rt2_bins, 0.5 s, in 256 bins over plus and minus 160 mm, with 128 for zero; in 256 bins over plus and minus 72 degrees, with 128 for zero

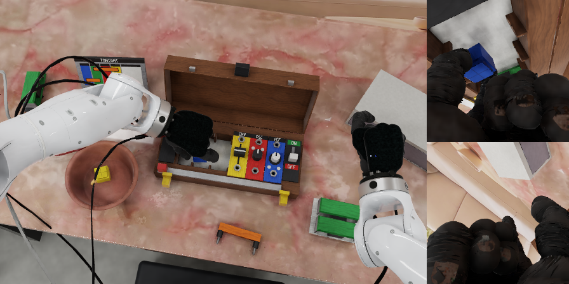R 467 -288 186, 54 3 -84, -84 -4 -55, 36, tips 7 -122 200, 5 -171 199, 8 -122 129, 21 -120 123, 31 -118 111. L 422 57 48, -25 -9 -96, 26 -97 2, 28, tips -8 121 189, -9 166 191, -1 122 126, 9 123 120, 18 125 101. Camera 85 -24 957, 38 6 -93, 15 -99 0

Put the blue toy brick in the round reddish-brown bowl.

0 128 128 128 128 128 128 154 128 128 128 128 128 128 128 128 128 128 128 128 128 128 128 107 168 181 128 128 148 199 128 128 128 128 128 128 128 128 128 128 128 128 128 128 128
